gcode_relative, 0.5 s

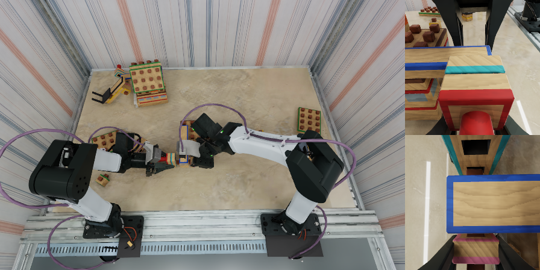R 216 29 71, 0 50 -87, 100 0 0, 31. L 215 111 66, 2 -97 -24, -100 -2 -1, 31. Camera -113 -6 845, 49 0 -87, -2 -100 -1

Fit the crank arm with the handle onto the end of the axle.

T1 G91 G1 X0.0 Y0.0 Z0.0 A0.0 B0.0 C0.0 S0.0
T2 G91 G1 X-1.8 Y-1.0 Z-0.3 A-0.2 B0.1 C0.7 S0.0
